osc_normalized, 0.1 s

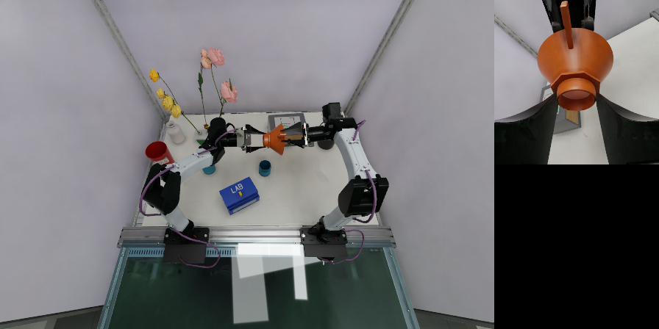R 306 -120 345, 10 95 -30, 90 5 44, 35. L 337 -43 281, 1 -100 -1, -86 -1 -51, 54. Camera -170 0 962, 50 3 -87, 0 -100 -3

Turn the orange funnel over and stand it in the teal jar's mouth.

[-0.002, 0.000, 0.000, -0.004, -0.007, 0.000, 1.00, 0.000, 0.000, 0.000, 0.000, 0.000, 0.000, 0.03]
